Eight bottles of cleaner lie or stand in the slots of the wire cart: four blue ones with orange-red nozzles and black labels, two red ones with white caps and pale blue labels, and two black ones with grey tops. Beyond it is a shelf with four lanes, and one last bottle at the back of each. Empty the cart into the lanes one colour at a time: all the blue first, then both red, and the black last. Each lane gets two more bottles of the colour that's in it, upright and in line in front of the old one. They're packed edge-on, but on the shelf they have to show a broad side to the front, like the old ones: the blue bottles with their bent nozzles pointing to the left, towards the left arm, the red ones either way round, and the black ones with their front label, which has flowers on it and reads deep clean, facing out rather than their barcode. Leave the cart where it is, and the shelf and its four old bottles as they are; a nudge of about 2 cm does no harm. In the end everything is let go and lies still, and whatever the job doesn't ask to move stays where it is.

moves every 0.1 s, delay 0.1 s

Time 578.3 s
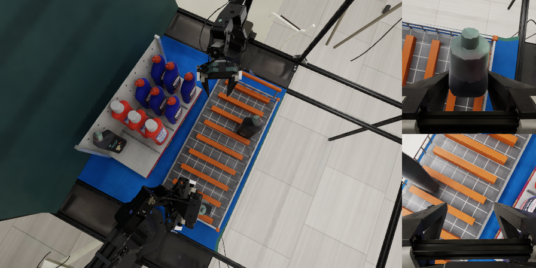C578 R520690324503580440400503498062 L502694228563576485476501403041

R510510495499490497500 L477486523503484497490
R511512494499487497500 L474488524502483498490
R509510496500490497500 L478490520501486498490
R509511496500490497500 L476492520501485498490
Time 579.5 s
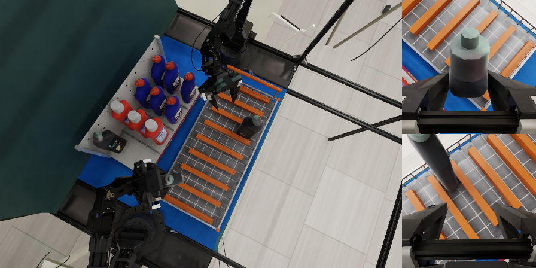C578 R528699318532576444410504456062 L476690250562576522530502405041

R509511498499490497500 L473494519502485499490
R511510497498488497500 L470494522502484499490
R511509498498489496500 L472494520502485499490
R510509498498489496500 L470494522503484499490
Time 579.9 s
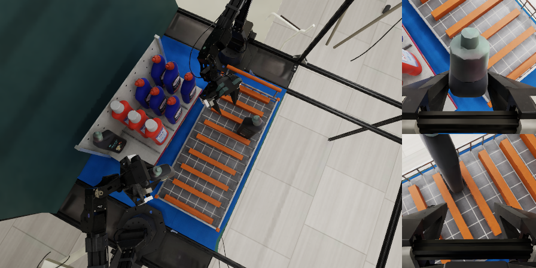C578 R530703317540575447418505444062 L466691256557576532547502412041

R510509497497488496500 L467495523503484500490
R509509498498490496500 L469495522503485500490
R510508497498490496500 L466495522503484500490
R511509497497489497500 L465495523504484500490
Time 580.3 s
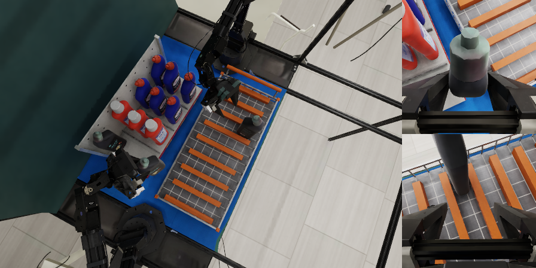C578 R533707315549573452426505433062 L456692262550576541562501421041

R511508497497489497500 L465494523504484500490
R512509496497489497500 L464495522504484501490
R514509495496488496500 L462497522504484501490
R515509495496487496500 L461497522504484501490
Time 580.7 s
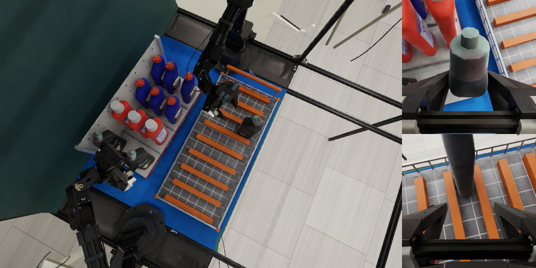C578 R535712314556570456435505424062 L444694268542576550575502434041

R517508493496489497500 L464500520504486501490
R518507493497491497500 L469501517504489501490
R517506493497493498500 L475501514504492501490
R515504494497494498500 L480501511504493501490
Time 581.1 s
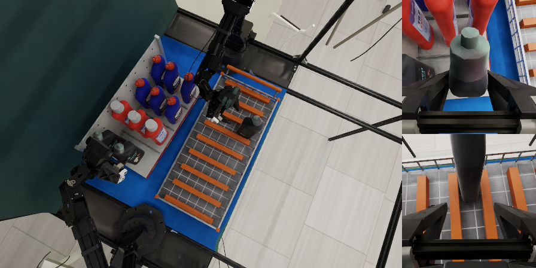C578 R539717312563568462445504417062 L433698274534576556584503446041

R512502495498496498500 L485499509504495501490
R512501496498497498500 L490501507503497500490
R512500496498498498500 L493503505503498500490
R512500497 L494503504503498500490
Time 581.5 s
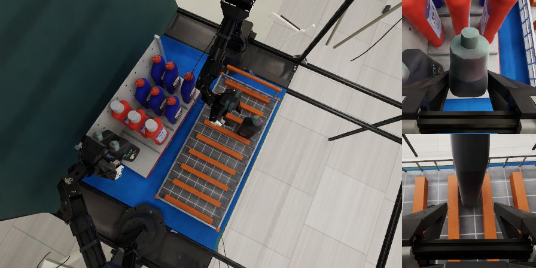C578 R541720311564567463448503415062 L429700276530575558586504450041

R512501497 L495502503503498500490
R512501498 L495502503
R512502499 L494502503
R511501500 L495500503
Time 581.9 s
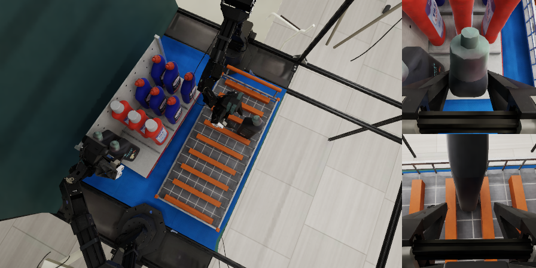C578 R543721309564567462448502415062 L428703277530575559587504450041

R509500502 L496498503
R508498503 L497496502
R507498503 L497494502
R507498503 L497494502
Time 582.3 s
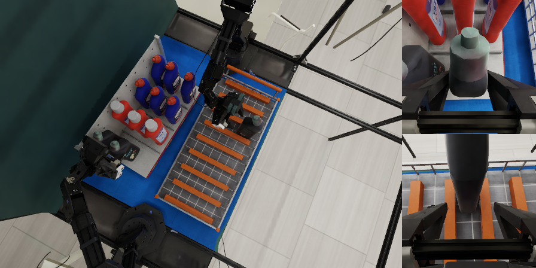C578 R544722308564567462448502414062 L427704277530575559587504450041

R507498503 L497495502
R507498503 L497494502
R507498503 L497495502
R506498503 L497494502
R504497502 L497494502
R502497501 L497494502
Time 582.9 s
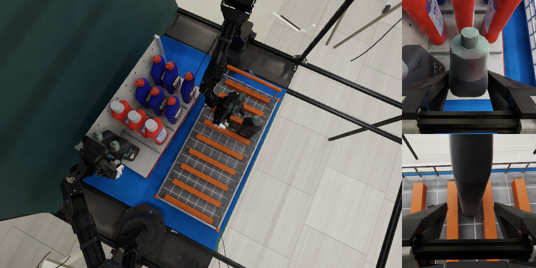C578 R545722309566566463449503414062 L427704277530575559587504451041

R501497501 L497494502
R501497501 L497494502
R501497501 L498495501
R501498500 L499495501
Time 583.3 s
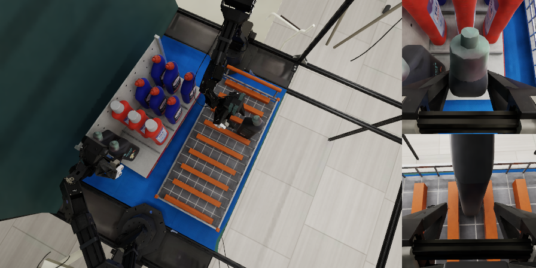C578 R545722309566566463449503414062 L427704277530575560587504451041

L499496501
L499497501
L500497501
L500496500
L500497501
L500496501
L500496500
L500496500
L500497501
L500497501
L500497500
L500496500
L500496501
L500497500
R505505496501500501500 L498502501501499500490
R511510491502501501500 L497508501501499499490
R515514489 L496517500501499498490
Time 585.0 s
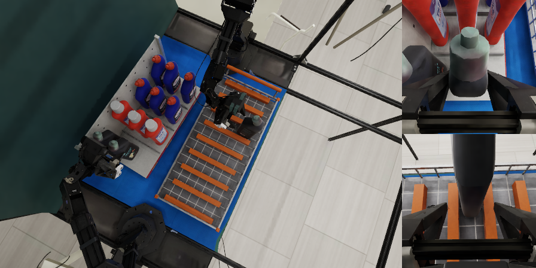C578 R546722308565566463449502414062 L426704278529574561587505452041

R515516490 L497523499
R509512492 L497520498
R507513494 L499511499
R506514495 L501505499
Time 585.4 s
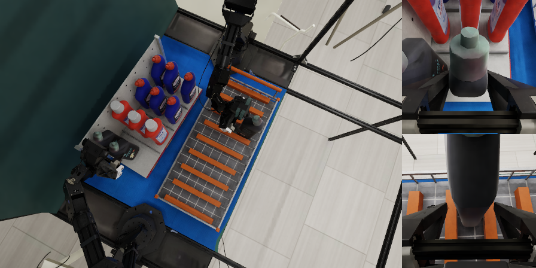C578 R551725305565567463449502414062 L425709277530573562588505453041

R506514497 L501503500
R505513497 L501502500
R504511497 L501502499
R503510498 L501502499
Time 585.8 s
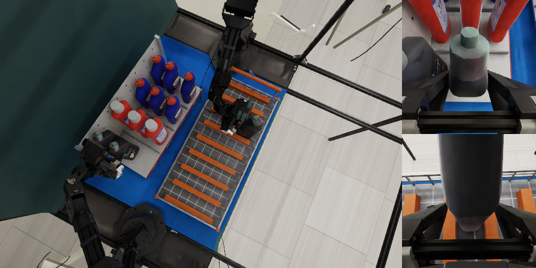C578 R553728304565567463448503414062 L425709277530573562588505453041

R502507499 L501502499
R501506500 L501502499
R500502500 L501502499
R500498500 L501502499
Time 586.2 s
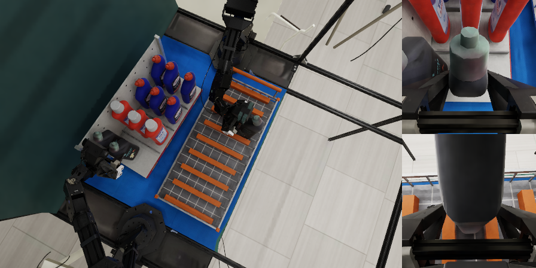C578 R554729303565567463448503414062 L425709277530573562588505453041

L501502499
L501502500
L501503499
R500498499 L501502499
R499498499 L501502499
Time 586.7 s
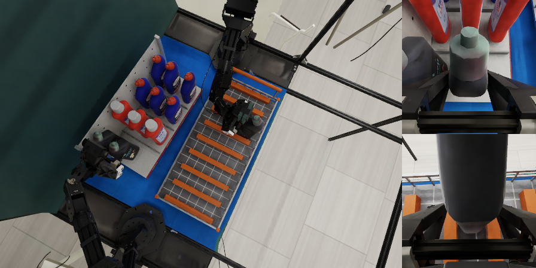C578 R554729304565567464448504414062 L425709278530572562588504453041

R500498498 L501502499
R499498498 L501502499
R500498498
R499498498 L501502499
R499498498 L501502500
R500498498
R499498498 L501502499
hold
L501502499
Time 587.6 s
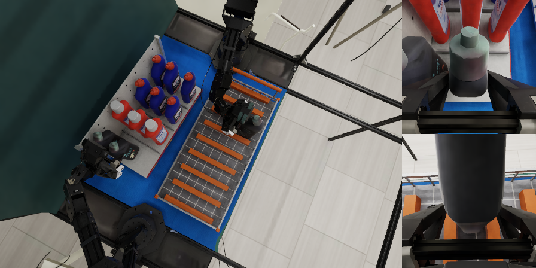C578 R554729304565567464448504414062 L425709278530572562588504453041

L501502499
hold
R500500500500501501460 L500501499499500500520
R500499500500500500460 L501501500499500500520
R500500500500500500460 L501502500500500500516
R500500500500500500460 L501502499
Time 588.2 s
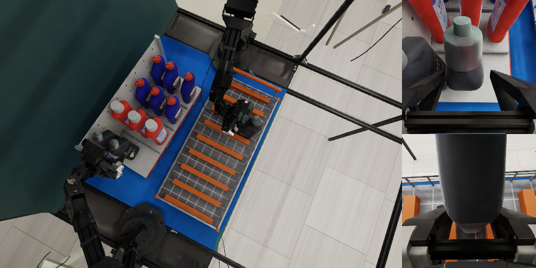C578 R554729303565567464448504415041 L425709278530572562588504453058

R500499500500500500460 L500502499
R500500500500500500460 L500502499
hold
R500488500 L496491494499500501500
R500477500 L493479488
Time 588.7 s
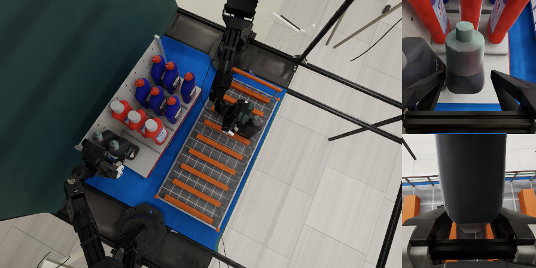C578 R554729303565567464448504415041 L425709278530572563588503453059

R498465499498501500490 L491461482498496504500
R498455496495502500490 L490449480498493507500
R492455494495506500490 L503444484497492508500
R487458493496509500490 L513445490495491507500
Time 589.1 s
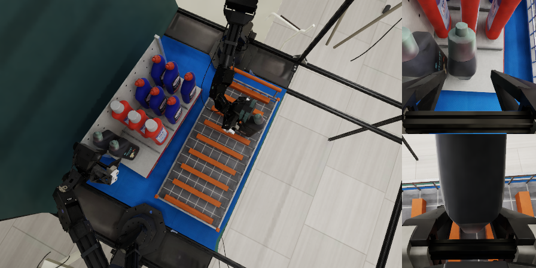C578 R553721304564568464447505416041 L424698272525575561591504458059

R483465492496511500490 L524453497495493506500
R480471493496512501490 L529461502496496505500
R482478493496510501490 L522472503498497504500
R482480493496511500490 L524475505498497503500
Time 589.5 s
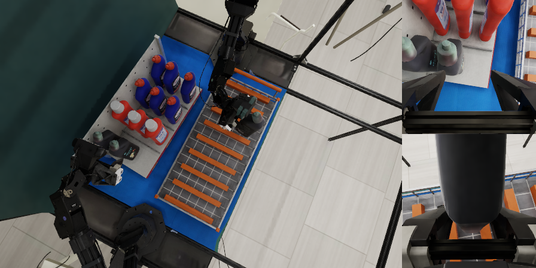C578 R549713303559569457438504422041 L432684270517580557594504466059

R481479492496512500490 L527475506498496503500
R482479493496511500490 L525478506499497503500
R481480494496511500490 L527480507499497503500
R481480493496512500490 L529480508498495502500
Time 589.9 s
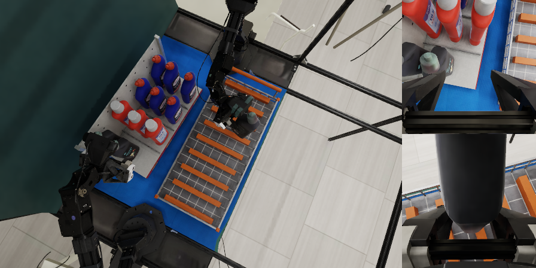C578 R544709301553569450429504430041 L442677271514583555596504471059

R481480492496512501490 L529481509498497502500
R480480492496512501490 L531482509499497502500
R479480493496513501490 L531482509499495502500
R478480493496513500490 L534482509500495502500
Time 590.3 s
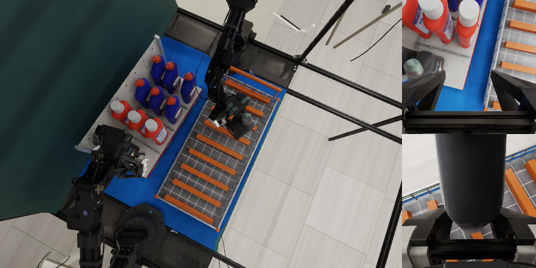C578 R539707300546569444420504440041 L453672273511585552597502476059

R478479493495513500490 L536482508500496502500
R477480493495513501490 L536482508501495502500
R477480493495513501490 L537482508501495502500
R484483495496509501490 L523486506502497502500
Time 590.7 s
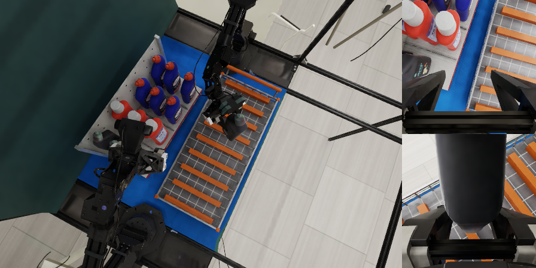C578 R533704298537569438413503451041 L466667275507586550598502482059

R482482495496509501490 L523488505502496502500
R481481494496511501490 L527486507502494502500
R478480493495513501490 L537486506501494502500
R482482495495509501490 L526488504502497502500
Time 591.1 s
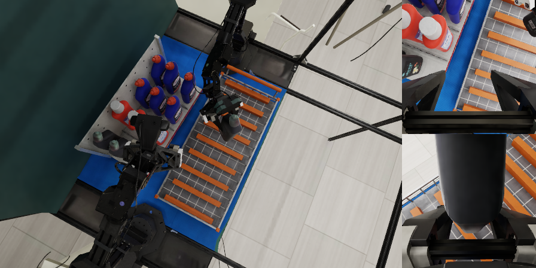C578 R529703298531569434408504461041 L477664276504587549599502488059

R482482495495509501490 L525488504503496501500
R481480495495511501490 L528488505503494501500
R477479494494512502490 L537488504503493501500
R481481495494509502490 L526490502503496501500
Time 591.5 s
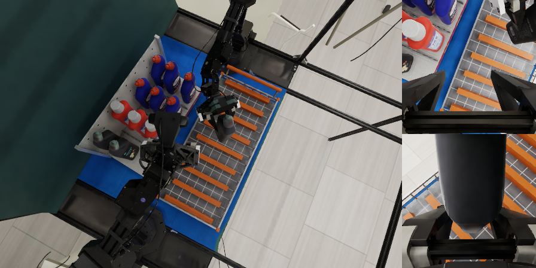C578 R525702297525569432405504469041 L486662277501588548600503492059

R481482495495509502490 L525490503504495501500
R480482495495511501490 L528491505504493500500
R478481494494512501490 L536492504504493501500
R482483495495509502490 L526493502504496501500
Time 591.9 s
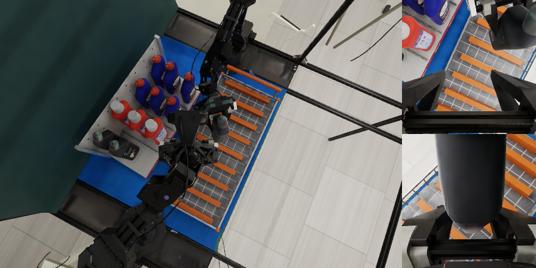C578 R520700296517568429402503480041 L499662278497587548600504500059

R483484496495508502490 L520497504504496500500
R485486495495507502490 L517499507504495500500
R484486495494507502490 L517500508504495500500
R485487495495507502490 L516499506504496500500
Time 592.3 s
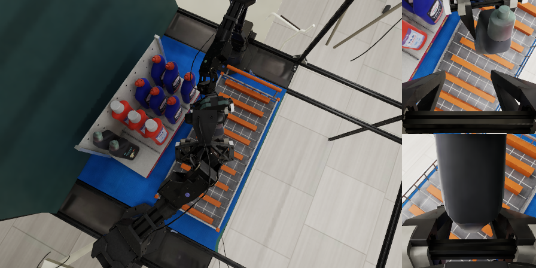C578 R516700295511567427401503487041 L506663279494587549600504503059

R487489496496506502490 L512497504504496500500
R490491497496504501490 L505497505504497500500
R492493498496503501490 L501498506504498500500
R493494498497503501490 L499499506504499499500
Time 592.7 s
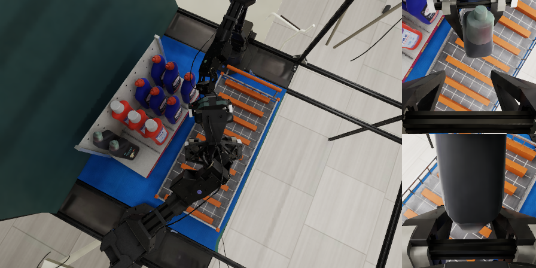C578 R514699294508566425400502492041 L512665280493587549600505506059

R493496498497502502490 L498501507504498500500
R494498499497502502490 L497501506503498500500
R494499499498502501490 L496501506503498500500
R494499499 L496500506503498500500
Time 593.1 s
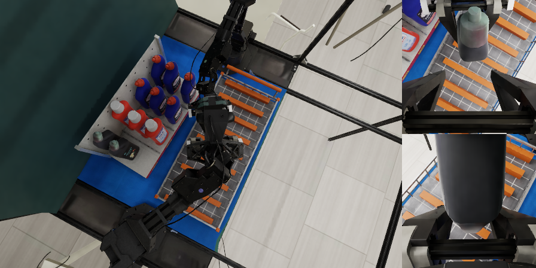C578 R513699293506565424400501493041 L513667281493587550600504506059

R494498499 L495497505503498500500
R495498499 L494495504503498501500
R494498499 L494494503503498501500
R495498499 L494494503503498500500
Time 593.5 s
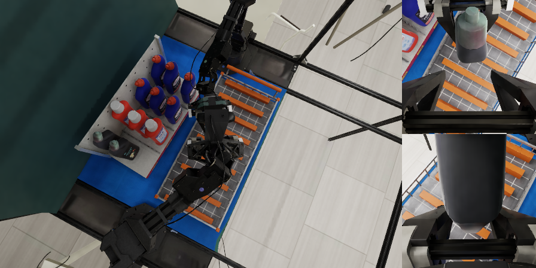C578 R513699294506565424400501493041 L513669282493587550600504506059

R496498500 L494494503503498500500
R496499500 L494494503503498500500
L494494503503498500500
L494494503503498500500
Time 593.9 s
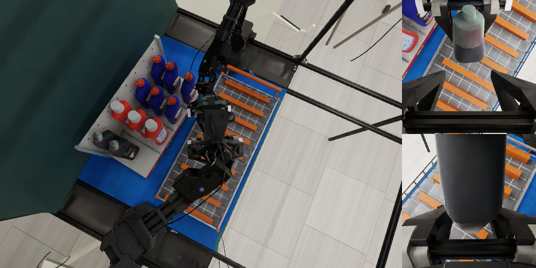C578 R512699293505564424400501494041 L513669282493587550600504506059

L494493503503498500500
L494494503503498500500
L494494503503498500500
L494493503503498500500
L494493503503498500500
L494493503503498500500
L494494504503498500500
L494493503503498500500
L495498508501496502500
L497503513500493504500
L496507518500493503500
L494506518502495501500
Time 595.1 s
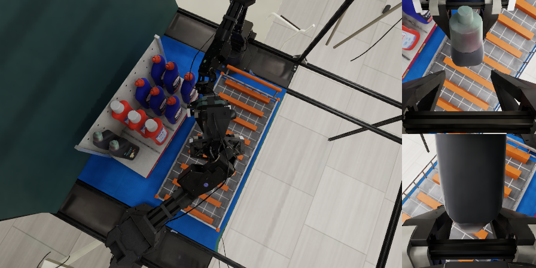C578 R512699293505564423400501494041 L514672284489588547599508509059

L492503518503496500500
L494500512503497500500
L494501510503498501500
L495501509503498501500
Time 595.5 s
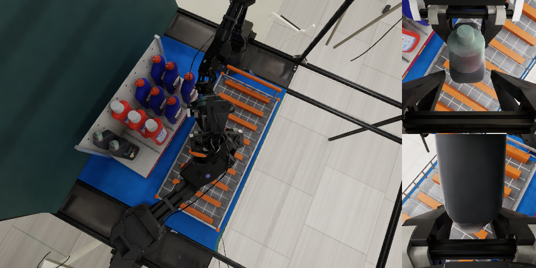C578 R512699293505564423400501494041 L514675288488588546599508511059

L494502510503498501500
L493502511502498501500
L494501510502498500500
L494501510503498501500
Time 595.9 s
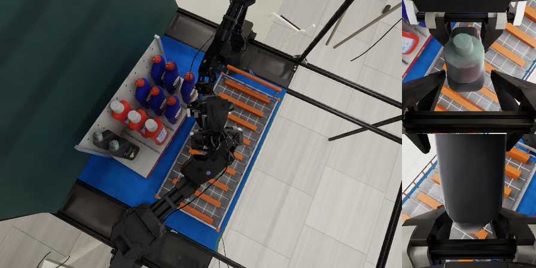C578 R512699293505564423400501494041 L513677290488588546599508512059

L494500509503498501500
L494498506503499501500
L494496505503499501500
L493494504503498501500
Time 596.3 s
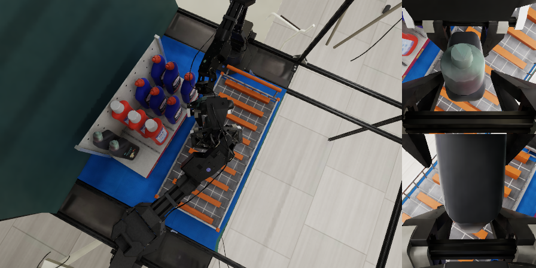C578 R512699293505564423400501494041 L513679291487588546599508512059

L494494503503498500500
L494494504503498500500
L494493503503499500500
L493493503503498501500
L493492503503498501500
L494492503503499501500
L493492504503498501500
L494492504504498500500
